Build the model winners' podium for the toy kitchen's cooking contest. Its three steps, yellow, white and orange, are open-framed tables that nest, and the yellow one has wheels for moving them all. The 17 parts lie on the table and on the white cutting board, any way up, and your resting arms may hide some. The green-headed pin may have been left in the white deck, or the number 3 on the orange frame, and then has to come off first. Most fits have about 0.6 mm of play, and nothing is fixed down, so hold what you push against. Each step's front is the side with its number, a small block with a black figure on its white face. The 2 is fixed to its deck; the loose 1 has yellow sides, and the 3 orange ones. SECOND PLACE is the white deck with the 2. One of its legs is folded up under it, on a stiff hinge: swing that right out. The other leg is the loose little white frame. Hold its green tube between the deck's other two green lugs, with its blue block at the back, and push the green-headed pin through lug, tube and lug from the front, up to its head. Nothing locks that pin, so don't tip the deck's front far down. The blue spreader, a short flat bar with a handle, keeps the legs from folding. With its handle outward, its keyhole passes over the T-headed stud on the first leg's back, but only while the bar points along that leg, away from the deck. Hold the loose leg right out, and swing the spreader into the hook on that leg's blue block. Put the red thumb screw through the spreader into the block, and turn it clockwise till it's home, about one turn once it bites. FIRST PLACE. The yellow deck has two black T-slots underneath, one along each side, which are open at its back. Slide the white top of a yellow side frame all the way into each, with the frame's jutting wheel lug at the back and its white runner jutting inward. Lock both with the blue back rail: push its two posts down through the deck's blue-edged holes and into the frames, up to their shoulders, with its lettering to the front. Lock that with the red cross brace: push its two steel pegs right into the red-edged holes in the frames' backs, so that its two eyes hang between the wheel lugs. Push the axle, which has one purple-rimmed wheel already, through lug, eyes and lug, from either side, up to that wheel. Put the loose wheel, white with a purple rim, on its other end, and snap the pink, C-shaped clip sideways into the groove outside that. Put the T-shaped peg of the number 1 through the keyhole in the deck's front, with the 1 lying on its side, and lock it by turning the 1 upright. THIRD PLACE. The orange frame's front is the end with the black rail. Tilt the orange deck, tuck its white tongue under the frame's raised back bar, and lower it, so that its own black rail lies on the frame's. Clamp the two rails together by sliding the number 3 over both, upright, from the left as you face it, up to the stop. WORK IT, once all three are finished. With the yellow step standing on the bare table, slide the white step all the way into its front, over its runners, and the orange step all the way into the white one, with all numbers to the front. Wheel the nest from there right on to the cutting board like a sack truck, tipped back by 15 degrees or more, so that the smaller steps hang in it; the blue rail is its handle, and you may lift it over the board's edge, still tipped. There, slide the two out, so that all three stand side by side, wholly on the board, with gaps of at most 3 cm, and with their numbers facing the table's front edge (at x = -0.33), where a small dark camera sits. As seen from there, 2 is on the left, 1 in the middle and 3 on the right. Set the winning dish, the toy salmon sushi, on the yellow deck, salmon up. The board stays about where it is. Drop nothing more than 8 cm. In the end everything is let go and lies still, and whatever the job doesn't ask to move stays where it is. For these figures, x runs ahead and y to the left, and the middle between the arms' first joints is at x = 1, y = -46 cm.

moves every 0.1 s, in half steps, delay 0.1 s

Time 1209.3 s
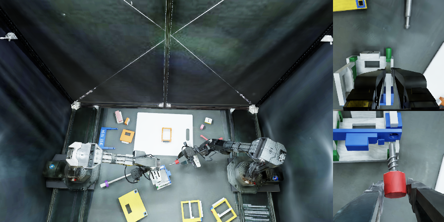C565 R519789311421553469463498593020 L487796300493600498539501408009

R487508503493502505490
R495504493493502502490
R496504489493500499490
R499504489493500499490
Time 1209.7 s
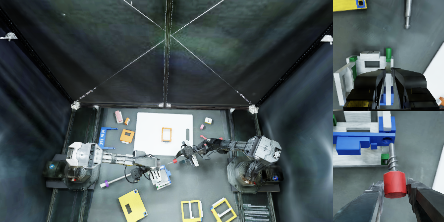C565 R517790312419551469463497593020 L487796300493600498539501408009

R498506490493500499490
R499506492493500499490
R499504492493500499490
R499506492493500499490
R496504492493500499490
R496504492493500499490
R498506493493502499490
R498506493493502499490
R496504492493500499490
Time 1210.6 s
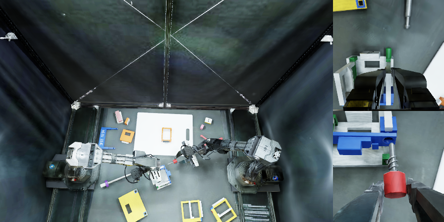C565 R517790312420551469462497593020 L487796300493600498539501408009

R498506493
R498504493
R496504492494500501490
R497504495494502501490
